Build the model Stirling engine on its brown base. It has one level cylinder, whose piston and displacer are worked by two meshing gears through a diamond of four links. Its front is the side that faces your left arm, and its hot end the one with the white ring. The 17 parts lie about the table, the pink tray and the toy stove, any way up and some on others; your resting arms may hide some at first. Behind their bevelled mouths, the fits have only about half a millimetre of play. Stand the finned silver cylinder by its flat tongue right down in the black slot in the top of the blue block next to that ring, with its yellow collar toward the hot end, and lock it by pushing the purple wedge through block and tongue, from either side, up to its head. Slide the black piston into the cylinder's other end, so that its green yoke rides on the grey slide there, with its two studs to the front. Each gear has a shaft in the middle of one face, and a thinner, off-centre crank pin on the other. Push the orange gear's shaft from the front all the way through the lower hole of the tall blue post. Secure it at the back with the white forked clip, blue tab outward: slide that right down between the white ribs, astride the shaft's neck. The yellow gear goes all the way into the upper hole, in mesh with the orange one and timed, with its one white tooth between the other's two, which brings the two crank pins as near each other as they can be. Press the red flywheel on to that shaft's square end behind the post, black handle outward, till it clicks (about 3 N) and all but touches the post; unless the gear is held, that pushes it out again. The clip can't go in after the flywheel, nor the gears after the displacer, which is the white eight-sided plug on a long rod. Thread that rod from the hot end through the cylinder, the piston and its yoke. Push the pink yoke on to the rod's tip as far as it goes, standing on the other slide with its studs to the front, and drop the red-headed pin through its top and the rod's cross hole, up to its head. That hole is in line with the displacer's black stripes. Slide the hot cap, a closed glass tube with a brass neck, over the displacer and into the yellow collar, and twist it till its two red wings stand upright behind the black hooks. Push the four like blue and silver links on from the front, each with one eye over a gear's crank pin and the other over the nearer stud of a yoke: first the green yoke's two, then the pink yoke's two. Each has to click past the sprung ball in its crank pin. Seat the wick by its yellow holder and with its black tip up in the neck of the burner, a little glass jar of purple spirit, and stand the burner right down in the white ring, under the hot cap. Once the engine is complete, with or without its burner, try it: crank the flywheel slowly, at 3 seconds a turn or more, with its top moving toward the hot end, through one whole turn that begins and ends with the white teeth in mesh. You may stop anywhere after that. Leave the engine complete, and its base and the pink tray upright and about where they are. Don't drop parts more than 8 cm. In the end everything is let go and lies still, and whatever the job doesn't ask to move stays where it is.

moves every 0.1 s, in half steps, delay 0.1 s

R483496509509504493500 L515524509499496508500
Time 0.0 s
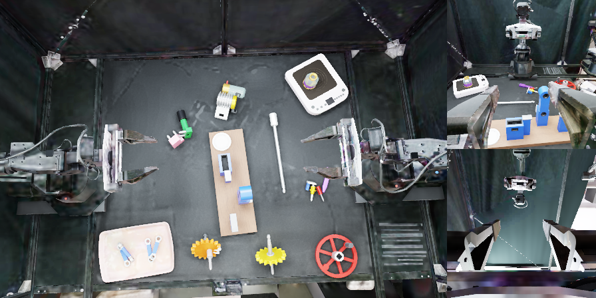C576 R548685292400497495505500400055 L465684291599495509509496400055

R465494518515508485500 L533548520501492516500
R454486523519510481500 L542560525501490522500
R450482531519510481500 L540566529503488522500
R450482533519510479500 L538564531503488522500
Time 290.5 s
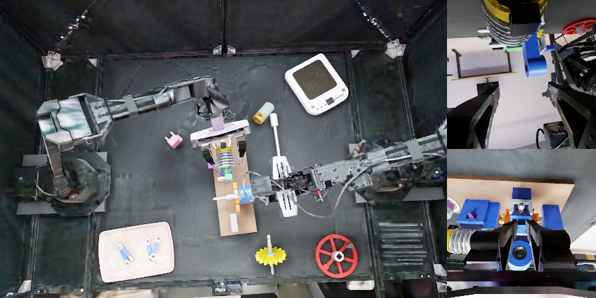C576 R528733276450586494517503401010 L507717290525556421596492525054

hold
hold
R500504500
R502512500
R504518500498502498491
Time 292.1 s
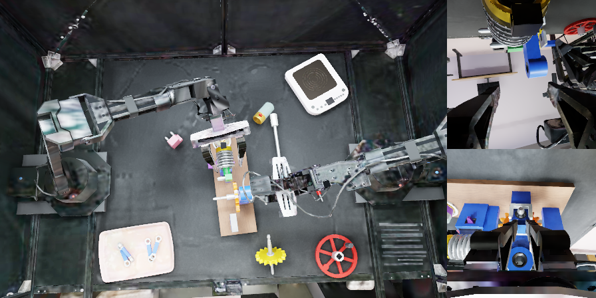C576 R529736276451587493516502401010 L507718290525556421596492525054

hold
R500504500
R500506500
R500508500502500500491
R500508500
R496504498
R496502496
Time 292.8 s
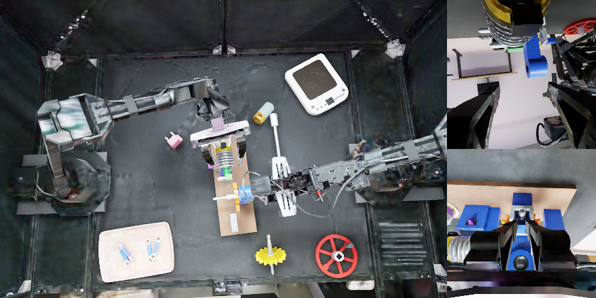C576 R529737276451587494516502401010 L507718290525556421596492525054

R496504494
R494506494
R496510494
R496514496
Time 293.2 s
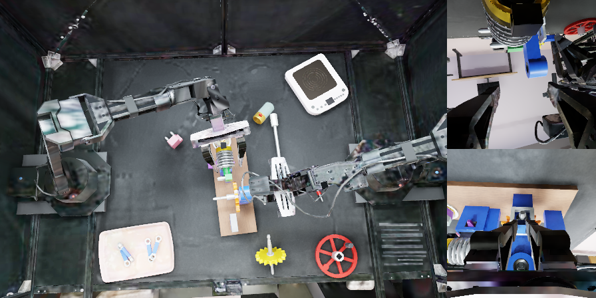C576 R528738276451587494516502401010 L507718290525556421596492525054

R498512494
R500514496
R500514496
R500514496
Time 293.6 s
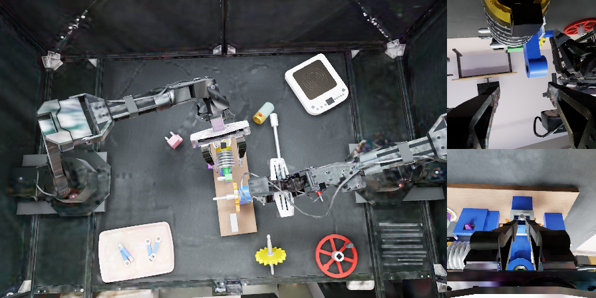C576 R528740276451587494516502401010 L507718290525556421596492525054

R500514496
R500514496
R500512496
R500508496
